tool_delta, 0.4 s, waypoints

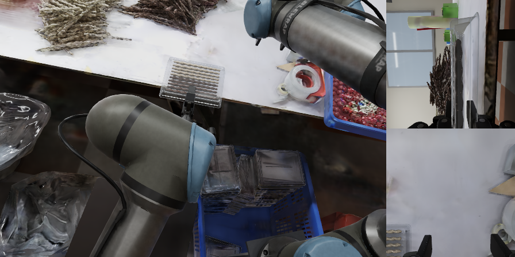R 289 586 581, 3 98 17, 99 -1 -16, 70. L 69 714 482, 15 1 99, 0 100 -1, 19. Camera 745, 9 89 44, 99 -10 0

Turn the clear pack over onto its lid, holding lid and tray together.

R500527488500500500499 L500492500500500500482
